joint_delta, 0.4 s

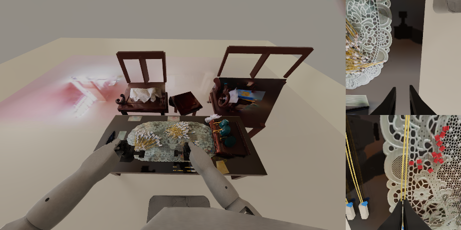R joints -2 -11 32 86 76 -31 81, 427 -56 43, 1 -1 -100, 100 -1 1, 2. L joints -8 53 -20 -111 -41 27 80, 377 337 174, -1 0 -100, -100 2 1, 17. Torso joints -415. Base. Camera 158 59 914, 63 0 -78, 1 -100 0

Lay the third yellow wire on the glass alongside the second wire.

R533498515527512482500498 L500500500500500500500501 B500500500
